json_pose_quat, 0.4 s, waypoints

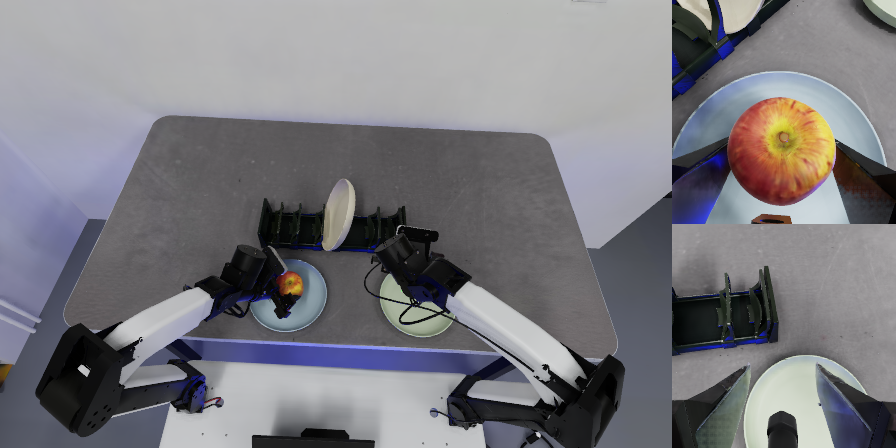R 287 -173 178, 69 -15 -71, -18 -98 3, 50. L 248 107 66, 39 -52 -76, -79 -61 1, 68. Camera -112 -10 913, 54 1 -84, 4 -100 1
{"right": {"position": [0.287, -0.173, 0.178], "rotation": [0.050, 0.922, -0.076, 0.377], "gripper": 0.050}, "left": {"position": [0.248, 0.107, 0.066], "rotation": [0.158, 0.842, -0.414, 0.306], "gripper": 0.068}}

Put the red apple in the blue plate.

{"right": {"position": [0.320, -0.072, 0.186], "rotation": [0.103, 0.900, -0.170, 0.388]}, "left": {"position": [0.244, 0.120, 0.041], "rotation": [0.163, 0.834, -0.429, 0.306], "gripper": 0.027}}
